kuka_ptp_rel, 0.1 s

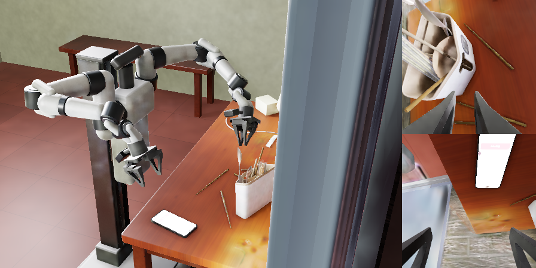R joints -104 107 -87 -124 -51 -57 -37, 319 -334 208, 42 -7 -91, 18 98 0, 80. L joints -79 54 -69 -106 34 8 -46, 512 19 202, 19 -67 -72, -92 14 -37, 20. Torso joints 480. Base. Camera 1044 -1508 1133, -37 79 -49, 91 42 0

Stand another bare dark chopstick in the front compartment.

R: GRIP(80.5)
L: PTP_REL {A1 -1.37, A2 -0.06, A3 -1.79, A4 0.00, A5 -4.72, A6 0.04, A7 -1.87}
L: GRIP(22.0)
